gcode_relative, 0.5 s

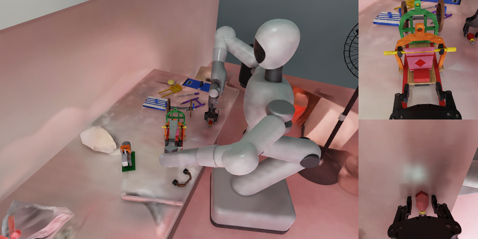R 263 -149 22, -1 -5 -100, -99 13 0, 40. L 476 121 90, 6 -86 -51, -100 -7 0, 55. Camera 349 975 1016, 8 -74 -66, -99 -11 0

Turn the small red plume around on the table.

T1 G91 G1 X0.1 Y0.0 Z-5.7 A0.0 B0.0 C0.0 S35.6
T2 G91 G1 X0.0 Y0.0 Z0.0 A0.0 B0.0 C0.0 S55.0
